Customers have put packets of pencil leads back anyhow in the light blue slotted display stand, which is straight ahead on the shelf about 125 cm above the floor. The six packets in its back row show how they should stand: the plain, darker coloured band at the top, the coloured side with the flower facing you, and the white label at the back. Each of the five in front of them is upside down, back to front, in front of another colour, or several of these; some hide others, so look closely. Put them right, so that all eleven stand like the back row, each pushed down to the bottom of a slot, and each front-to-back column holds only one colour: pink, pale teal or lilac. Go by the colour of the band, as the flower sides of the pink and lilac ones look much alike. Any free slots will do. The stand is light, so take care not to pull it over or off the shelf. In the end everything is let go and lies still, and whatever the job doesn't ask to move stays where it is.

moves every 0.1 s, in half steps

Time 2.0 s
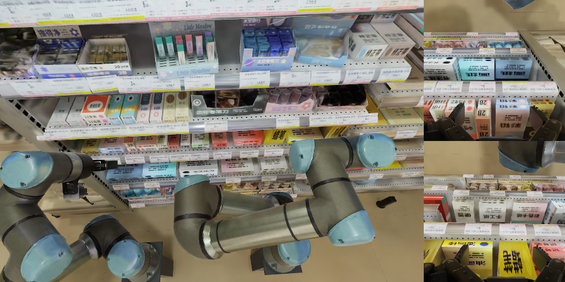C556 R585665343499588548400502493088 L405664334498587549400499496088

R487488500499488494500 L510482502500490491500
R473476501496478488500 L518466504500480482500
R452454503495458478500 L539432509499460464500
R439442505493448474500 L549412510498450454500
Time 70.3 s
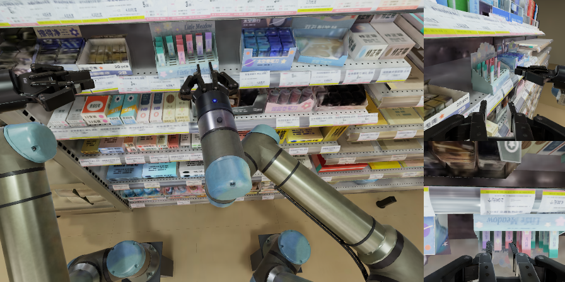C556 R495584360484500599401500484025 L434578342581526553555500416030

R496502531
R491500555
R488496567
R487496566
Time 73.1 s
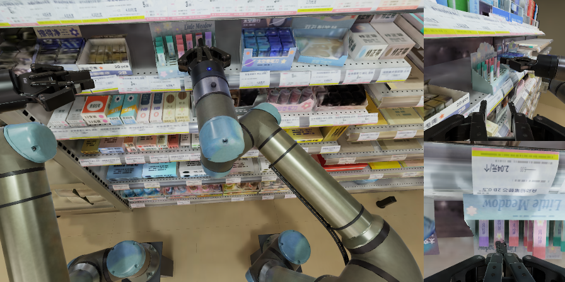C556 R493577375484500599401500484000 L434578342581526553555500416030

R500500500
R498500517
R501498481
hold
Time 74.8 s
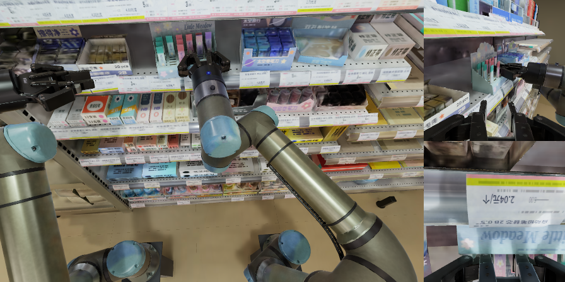C556 R492584382483500598402500483024 L434578342581526553555500416030

R500498500503500501475
R500500500500500500477
R500504500497500499484
R500504500499500498484
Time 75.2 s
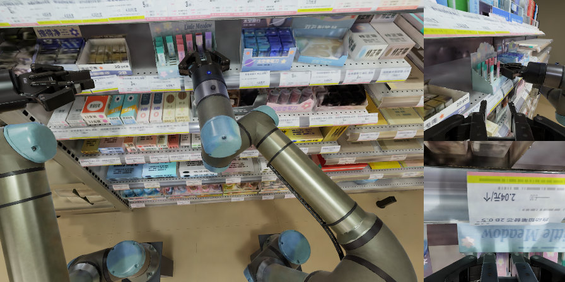C556 R492584381483499598402500483016 L434578342581526553555500416030

R498502501500500500484
hold
hold
hold
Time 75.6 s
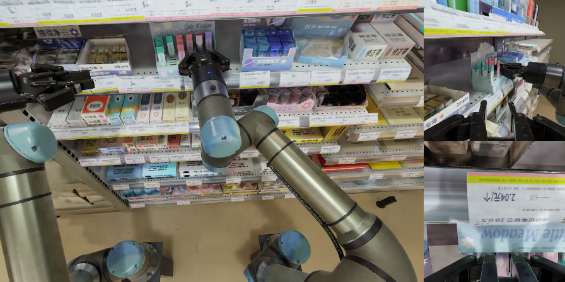C556 R492584382483499599401500483016 L434578342581526553555500416030

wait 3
R498490501
R498478501
R500466500
R500464500
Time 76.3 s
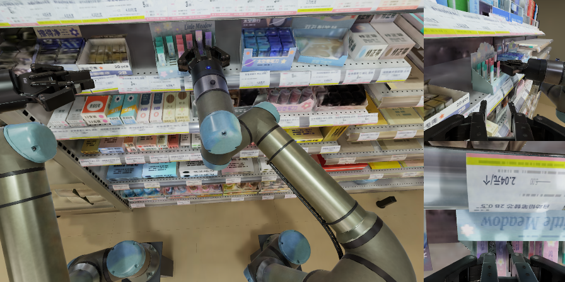C556 R492580382483500599401500483016 L434578342581526553555500416030

R503472480
R506482460
R512492428
R514498416501500497490
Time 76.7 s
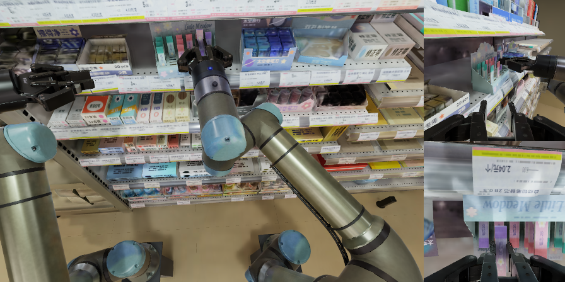C556 R493577374483500599401500483016 L434578342581526553555500416030

R514502416507500462490
R512502428512500425490
R510502459519500390490
R510504481518500381490
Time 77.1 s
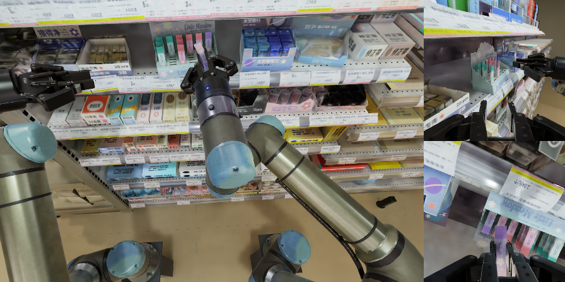C556 R495577362483500598413546485016 L434578342581526553555500416030

R512506498519500374490
R512506498517500375490
R512504498517498375490
R512504498518498377490
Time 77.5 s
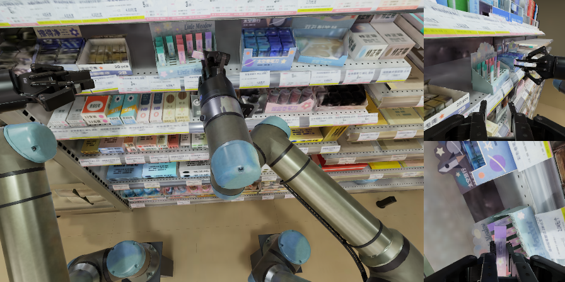C556 R497578362483503599472596493016 L434578342581526553555500416030

R512504498519496374490
R512506498519496374490
R512506498517496375490
R512506496518496377490
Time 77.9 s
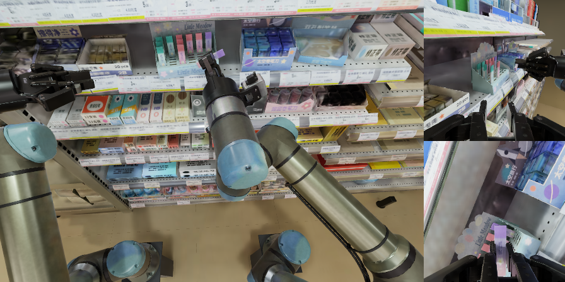C556 R499579362483505599549587504016 L434578342581526553555500416030

R510504497518494377490
R510504497517494375490
R511504499517494387490
R511502499516494398490
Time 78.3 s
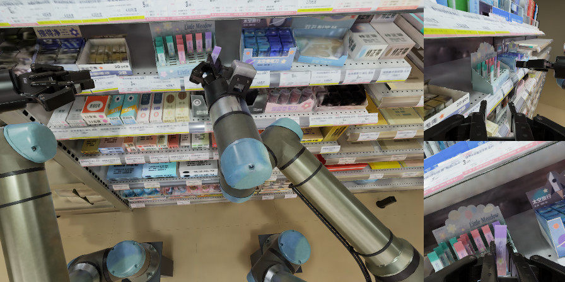C556 R501580361484506598592537513016 L434578342581526553555500416030

R508500498512496428490
R504502500509498448490
R502502499503500476490
R500500500502498490490
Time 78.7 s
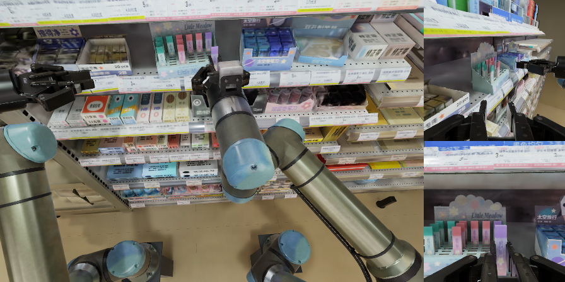C556 R502580361484507599599499516016 L434578342581526553555500416030

hold
hold
hold
hold
R500494516502500504490
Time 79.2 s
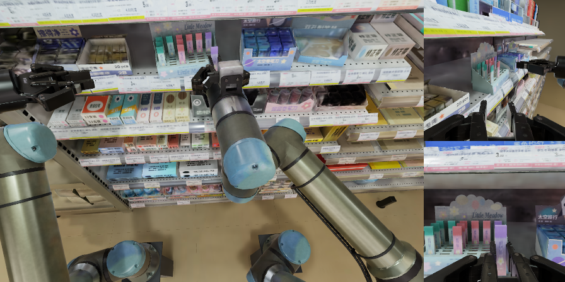C556 R502580361484507598599500516016 L434578342581526553555500416030

R496488531503500505490
R493484556498500513490
R494484565492498518490
R496492561484500520490
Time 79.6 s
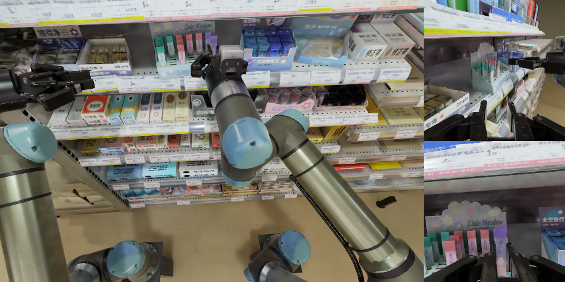C556 R501578371483508598598508517016 L434578342581526553555500416030

R498500547482500517490
R498508526487502509490
R499512514494500506490
R498512505
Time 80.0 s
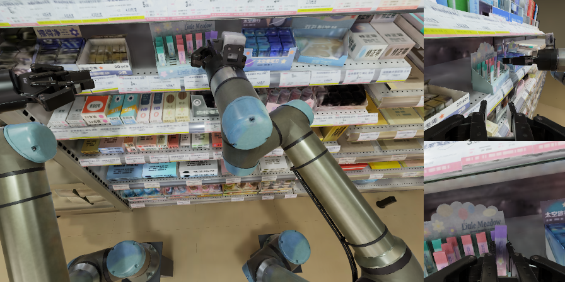C556 R501579375483514598598515515016 L434578342581526553555500416030

R499510503
R500504500
R500504500
R499504503
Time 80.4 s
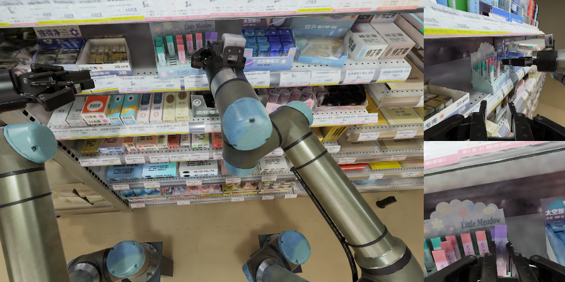C556 R501580376482514597598516515016 L434578342581526553555500416030

R500504504
R500504504
R500502504
R500502504
